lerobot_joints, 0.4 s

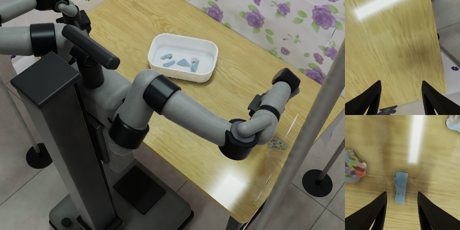R joints -52 72 -47 -98 -73 -78 -26, 418 -344 31, 0 0 -100, -14 99 0, 37. L joints -89 135 -87 -146 -8 -18 -78, 198 310 146, 0 0 -100, -94 34 0, 50. Torso joints 469. Base. Camera -359 -639 1260, 41 37 -84, 67 -74 0
{"right_j1.pos": -51.6, "right_j2.pos": 72.4, "right_j3.pos": -46.6, "right_j4.pos": -98.4, "right_j5.pos": -73.3, "right_j6.pos": -78.2, "right_j7.pos": -26.1, "right_grip.pos": 41, "left_j1.pos": -89.0, "left_j2.pos": 135.0, "left_j3.pos": -87.4, "left_j4.pos": -146.0, "left_j5.pos": -8.4, "left_j6.pos": -18.0, "left_j7.pos": -77.9, "left_grip.pos": 55, "t1.pos": 469.2, "forward.pos": 0.0, "left.pos": 0.0, "turn_left.pos": 0.0}

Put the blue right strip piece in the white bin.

{"right_j1.pos": -50.6, "right_j2.pos": 72.1, "right_j3.pos": -48.1, "right_j4.pos": -98.2, "right_j5.pos": -76.6, "right_j6.pos": -75.9, "right_j7.pos": -23.4, "right_grip.pos": 42, "left_j1.pos": -89.0, "left_j2.pos": 135.0, "left_j3.pos": -87.4, "left_j4.pos": -146.0, "left_j5.pos": -8.4, "left_j6.pos": -18.0, "left_j7.pos": -77.9, "left_grip.pos": 56, "t1.pos": 469.2, "forward.pos": 0.0, "left.pos": 0.0, "turn_left.pos": 0.0}
